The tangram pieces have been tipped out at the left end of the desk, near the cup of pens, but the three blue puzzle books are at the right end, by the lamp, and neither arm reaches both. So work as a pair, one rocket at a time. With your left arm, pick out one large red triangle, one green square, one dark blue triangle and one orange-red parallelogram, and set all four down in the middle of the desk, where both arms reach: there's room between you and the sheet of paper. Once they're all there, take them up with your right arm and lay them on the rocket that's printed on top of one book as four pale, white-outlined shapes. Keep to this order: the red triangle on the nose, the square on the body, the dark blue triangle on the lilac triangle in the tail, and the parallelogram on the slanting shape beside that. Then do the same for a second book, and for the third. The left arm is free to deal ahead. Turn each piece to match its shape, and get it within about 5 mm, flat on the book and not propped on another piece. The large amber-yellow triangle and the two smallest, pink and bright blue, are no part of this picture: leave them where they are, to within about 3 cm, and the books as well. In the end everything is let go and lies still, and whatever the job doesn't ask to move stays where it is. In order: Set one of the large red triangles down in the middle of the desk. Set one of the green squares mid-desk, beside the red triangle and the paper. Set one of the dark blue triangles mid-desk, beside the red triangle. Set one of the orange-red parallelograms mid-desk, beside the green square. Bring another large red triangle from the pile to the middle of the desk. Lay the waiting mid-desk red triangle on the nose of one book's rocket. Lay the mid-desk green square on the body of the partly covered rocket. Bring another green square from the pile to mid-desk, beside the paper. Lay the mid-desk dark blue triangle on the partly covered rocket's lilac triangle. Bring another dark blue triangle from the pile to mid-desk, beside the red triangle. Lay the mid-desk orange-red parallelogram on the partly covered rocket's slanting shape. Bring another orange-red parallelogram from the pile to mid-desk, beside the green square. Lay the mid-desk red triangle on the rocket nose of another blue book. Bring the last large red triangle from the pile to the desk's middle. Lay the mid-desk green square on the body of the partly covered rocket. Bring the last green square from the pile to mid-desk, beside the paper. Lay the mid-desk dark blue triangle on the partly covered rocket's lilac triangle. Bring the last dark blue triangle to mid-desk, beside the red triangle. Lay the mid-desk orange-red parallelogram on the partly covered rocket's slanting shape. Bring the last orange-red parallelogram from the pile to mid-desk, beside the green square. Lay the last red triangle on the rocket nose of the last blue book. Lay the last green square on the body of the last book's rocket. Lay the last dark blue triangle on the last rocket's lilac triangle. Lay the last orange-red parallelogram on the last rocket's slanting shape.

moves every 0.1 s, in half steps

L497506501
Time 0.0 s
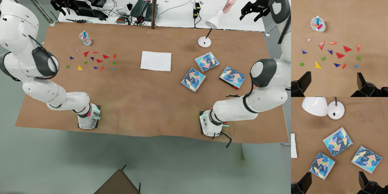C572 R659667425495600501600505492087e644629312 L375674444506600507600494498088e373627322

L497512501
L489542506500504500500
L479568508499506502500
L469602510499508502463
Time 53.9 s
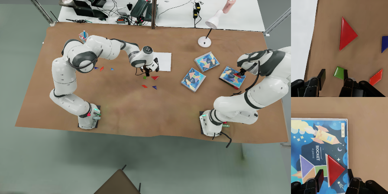C572 R714777393508599513559485579044e657633318 L499782391499600500513500401039e410650349

R394494495498514499490 L399496519500492500500
R380498493498518499500 L398496521500492500500
R365498493497522501500 L396498520499492497500
R364498495497522501500 L396500520500492500500
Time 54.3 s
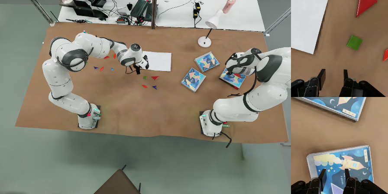C572 R691777393509599511568486572038e650629313 L481782395499600500519500402039e401643346

R364498495497522501500 L396498520500492500500
R362498494497522501500 L398498521500492500500
R364498495497522501500 L398498521501492498500
R366498495497522501500 L395500522501492498500
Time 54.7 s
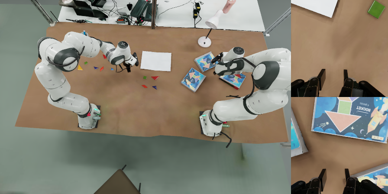C572 R658776392509599507580489559038e643627308 L456782401499600500526500403039e392637342

R363500496497522501500 L399500519500492500500
R363500496497522501500 L398498521500492500500
R363498496497522501500 L400498522500492500500
R363498496497522501500 L398498521501492498500
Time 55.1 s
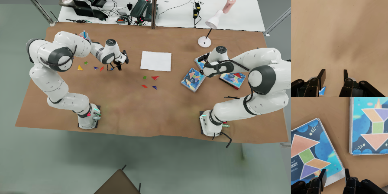C572 R629776391508600505589490545038e637627308 L435782406499600500533500405039e385634338

R362502498499522502500 L397500523500492500500
R362502498498522504500 L398500521500492500500
R364502499498522504500 L400498522498492499500
R362500498497522501500 L400498522501492498500
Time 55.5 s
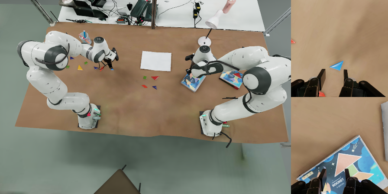C572 R600776390506600503595493531038e631629312 L413782412499600500539500408039e380633337

R362502498497522501500 L397498523501494498500
R362502498497522501500 L400500522500494500500
R363502501499522502500 L400500522500492500500
R361502500499522502500 L399498524500492500500
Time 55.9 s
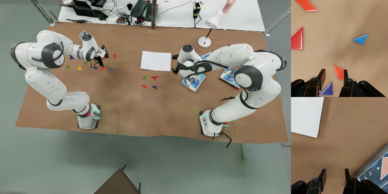C572 R574776389505600501598495517038e624632319 L394782416499600500544500410039e375632336

R364502499499522502500 L399498524500492500500
R367502502500522500500 L399500524498492499500
R365504502500522500500 L401506523498492499500
R361506500500522500500 L401508525498492499500
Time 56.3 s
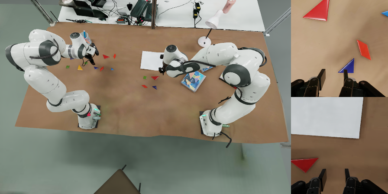C572 R540777388502600500600498499038e612640327 L369782421500600500551500414039e368634339

R363514501500522500500 L402510526500492500500
R364522503500522500500 L405512525500492500500
R366530504500520500500 L425516520
R370532506502520501500 L441516514498496499500
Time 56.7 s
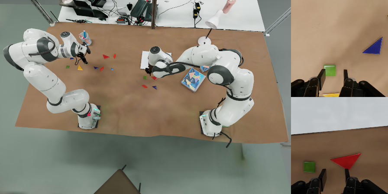C572 R512781387500600499599500483038e598652334 L351785426499600500555500417039e362637343

R396528507503518499500 L469512510
R419526504501514498500 L484506506
R457518507501508498500
R480514506
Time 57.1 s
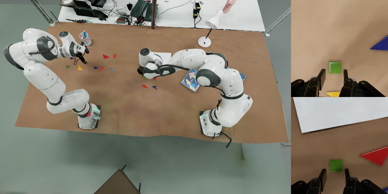C572 R497786387499600499597500475038e589663336 L348786427500600499556500417039e361638345

R498506504
hold
hold
hold
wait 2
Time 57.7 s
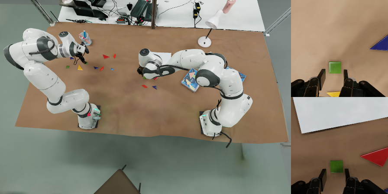C572 R497786388500600500597500475038e588664336 L348786427500600499556499417039e361638345

hold
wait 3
R502510501 L500510500
R503518503 L501518503
R501526503 L502526505
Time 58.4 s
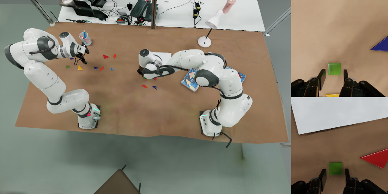C572 R497789388500600500597500475038e588665336 L348789427500600499556499417039e360639346

R500526504 L500526504
R499520502 L499520502
R499514502 L499516502
R498508499 L499510502
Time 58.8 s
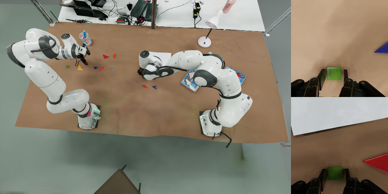C572 R497793388500600500597500475038e587667337 L349793427500600499556499417039e359641349

R500506500 L499506502
hold
hold
R500502500500500500462 L498500499502500501461
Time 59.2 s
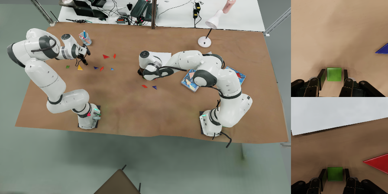C572 R497793388500600500597500475037e587667337 L348793428500600499556499417037e359642350

R500502500500500500462 L498502499502500501461
R500502500500500500464 L498502499502500501465
R503502499500500500472 L500500500500500500472
R503502499500500500472 L500500500500500500472
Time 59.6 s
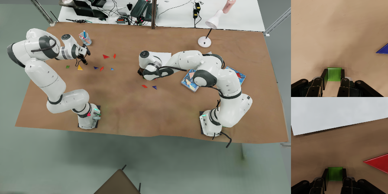C572 R497793388500600500597500475028e587667337 L348793428500600500556500417028e360641349

R503502499500500500472 L500500500500500500472
R503502499
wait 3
R503492499 L500490500
R503480499 L500480500
R507456499 L503460497
R512438499 L509448495
R539436496498502499490 L531452490
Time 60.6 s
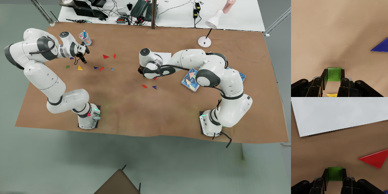C572 R499785389501600501597499474028e590661335 L349786427499600500556500417028e361638345

R564444494497504501490 L551462486
R601460496499504502490 L580484480
R622472494499504502490 L593492475
R634490491499506502490 L601500472
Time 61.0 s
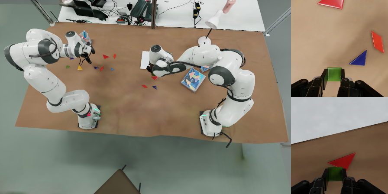C572 R521778389501600500596499471028e602648331 L366782423500600499556500417028e367634340

R633496493501506503490 L598498473
R635498494501504503490 L598496473
R636496492499504502490 L600496474
R633494493499506502490 L600498474
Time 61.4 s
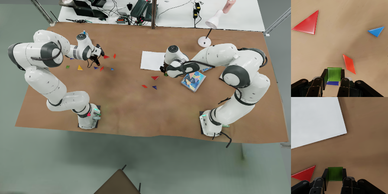C572 R550778388501600500594499466028e615638324 L387782417500600499556500417028e373633337

R632494495501506503490 L598498474
R632496495501506503490 L598498474
R634496496499506502490 L598496474
R633496498499504502490 L600498474
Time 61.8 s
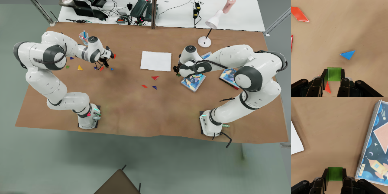C572 R578777388501600500592499462028e625631316 L408782411500600500556500417028e379632336

R631496497501504503490 L598498473
R634498496502506501490 L598498473
R634498496502506501490 L599500475
R633496498500506500490 L600500478
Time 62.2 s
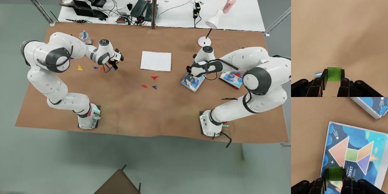C572 R607777387501600500591499457028e633628310 L429782405500600500556500417028e384633336

R633496498499506502490 L600500478
R631496497500504500490 L599498475
R631496497502504501490 L599498475
R633498498502504501490 L599500475
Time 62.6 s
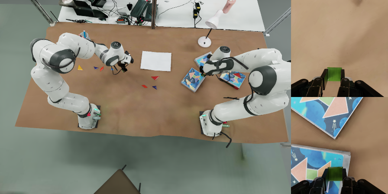C572 R635777387500600500589500453028e639627306 L450782399500600500556500417028e390635338

R635498498502506501490 L601500476
R634498500500506500490 L599500475
R632498499500504500490 L599500475
R634500500500504500490 L599506475
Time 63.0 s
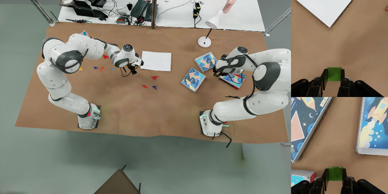C572 R664777386500600500586500449028e645627307 L471782394500600500556500417028e398639342

R636500501500504500490 L601510476
R632502499499506502490 L600516478
R632506501 L595518480
R629510502500504500490 L577520485
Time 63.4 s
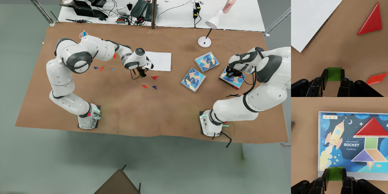C572 R693778386500600500584500446028e651630313 L491786388500600500556500417028e407646346

R626514503500506500490 L560518488
R600516502 L533512495
R578516503501502503490 L516508499
R540510505 L504504500
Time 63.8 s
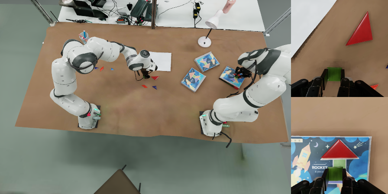C572 R712781385501600500582499443028e656634321 L497788387500600500556500417028e412649348

R518506504 L504500502
L504500502
hold
hold
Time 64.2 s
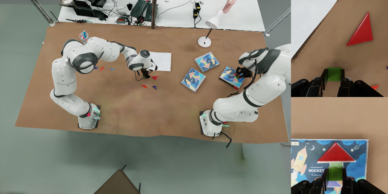C572 R714782385500600500582500443028e657635323 L497788387500600500556500417028e412650348

hold
hold
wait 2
R502504501 L501506498
R502510501 L501512498
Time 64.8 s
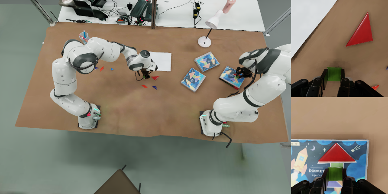C572 R714782386500600500582500443028e658635323 L498789387499600500556500417028e412650348

R504516502 L500516500
R504518502 L501516503
R504514502 L501512503
R502510501 L502510501
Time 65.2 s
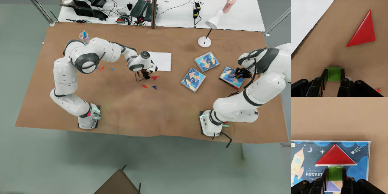C572 R715785386500600500582500443028e659636325 L498792387499600499556500417028e413652349

R502506501 L502504501
R500504500 L500502500
R500504500 L502502501500500500514
R499504502 L500502500500500500511
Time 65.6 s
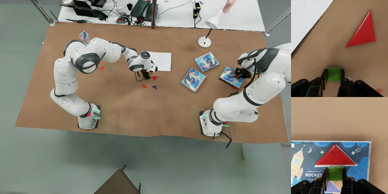C572 R715786386500600500582500443028e659637326 L498792387499600499556500417028e414652349

R502504501 L500500500500500500511
R502504501
R502504501
R499504502
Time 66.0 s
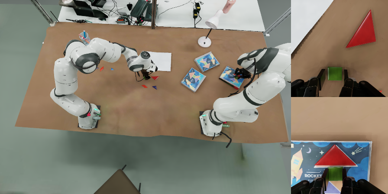C572 R715787386500600500582500443028e659637327 L498793387499600499556500417039e414652349

R500504500
R502504501
hold
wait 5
R500500500500500500514 L500490500
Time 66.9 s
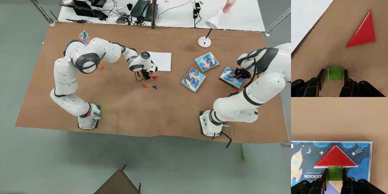C572 R715787386500600500582500443028e659637327 L498792387499600499556500417039e413652349

R500498500500500500511 L500480500
R500498500500500500511 L495462502
R500498500500500500505 L491454500
R500488500 L470460504498506499500
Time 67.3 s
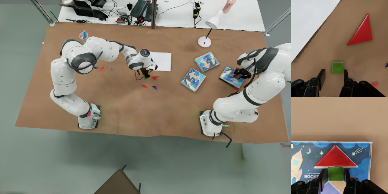C572 R715787386500600500582500443039e659637327 L497786387499600500556501417039e411648347

R500478500 L451470506498510499500
R495460497 L421488514498514499500
R487450494498498499500 L408496517499518497500
R456456491498492499500 L399502518499520497500
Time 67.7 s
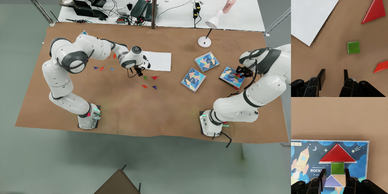C572 R713780386500600501584500445038e657634321 L479782391499600500545501411039e401641343

R431466488498486499500 L399502518499522497500
R396484483500478500500 L399498518498522499500
R377492481501472498500 L401498518498520499500
R362500480501470498500 L399498519499520497500
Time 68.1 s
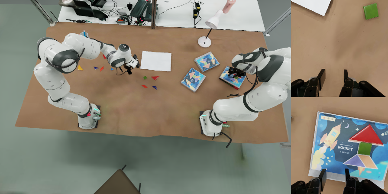C572 R691777383500600500592500461038e650629310 L457782395498600500531500405039e392636340

R359498481501472498500 L399500519499520497500
R363496481500472500500 L399500519499520497500
R364496479500470500500 L401498518501520498500
R362498480500470500500 L401498518501520498500
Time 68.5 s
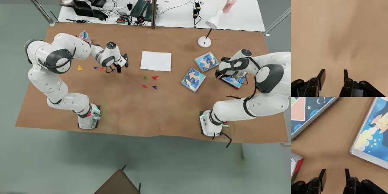C572 R661777380500600500599500484038e644626302 L435782400499600500516500401039e385633336

R361498482500470500500 L399500519501522498500
R361498482500470500500 L400500522499522497500
R361498482500470500500 L399500524499520497500
R361498482500470500500 L400498522501520498500
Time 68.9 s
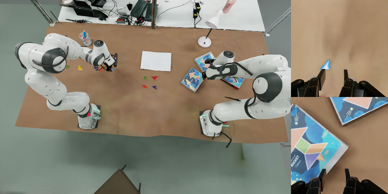C572 R632777377500600500600500508038e639626298 L413782404499600500500500400039e379631333

R361498482500472500500 L400498522501520498500
R363498481500472500500 L400502520500520500500
R361500482500470500500 L399506524500520500500
R363502483500470500500 L401512523501520498500
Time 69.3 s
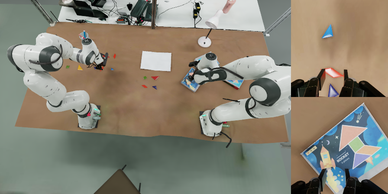C572 R602776373500600500595500531038e634626299 L392783408499600500485500401039e374631332

R362500485500470500500 L401516523501520498500
R363500483498470499500 L420518520501516498500
R364500484498472499500 L441514519500514500500
R365502486500472500500 L470512513500508500500
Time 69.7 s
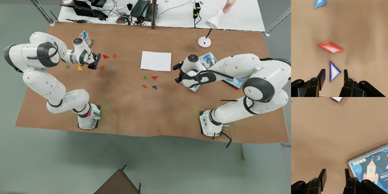C572 R572777369499600500585501552038e626628306 L376786411499600500475500403039e369632335

R365504486501470498500 L483508508
R364514486499470497500 L496504505
R363520487499470497500 L500502504
R368526490501470498500
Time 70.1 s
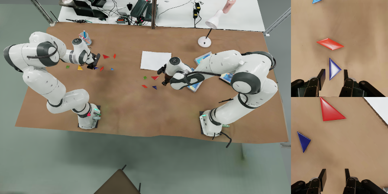C572 R543780365499600500571501571038e615634317 L375786412499600500474500403039e368633336

R373526490501472498500
R396526492501478498500
R418526495501482498500
R460518501501490498500
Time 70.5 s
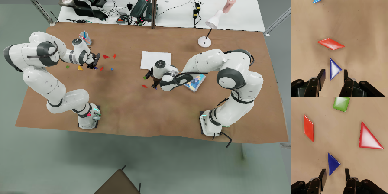C572 R522786363499600499559501581038e605643326 L375787412499600500474500403039e368633337

R482510501
R500502504
hold
hold
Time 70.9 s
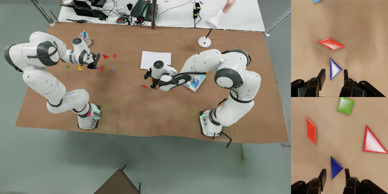C572 R521786363499600499558501581038e603644327 L375787412499600500474500403039e368633337

hold
hold
hold
R502508501503498499500 L498508499
